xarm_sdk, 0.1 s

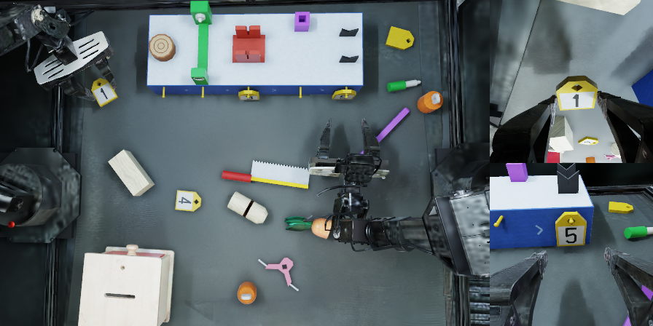R 141 -195 51, 98 -4 -18, -4 -100 -1, 60. L 220 313 55, -27 -15 -95, 48 -88 0, 41. Camera -5 -37 868, 8 6 -99, 0 -100 -6
right.set_servo_cartesian([141.1, -194.9, 51.3, -177.8, -79.8, -4.7])
right.set_gripper_position(834)
left.set_servo_cartesian([219.6, 313.1, 55.2, 179.9, 17.9, 28.9])
left.set_gripper_position(573)

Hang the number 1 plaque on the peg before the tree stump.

right.set_servo_cartesian([141.1, -194.9, 51.5, -177.8, -79.8, -4.6])
right.set_gripper_position(850)
left.set_servo_cartesian([206.2, 298.3, 70.7, 178.0, 6.1, 24.3])
left.set_gripper_position(419)
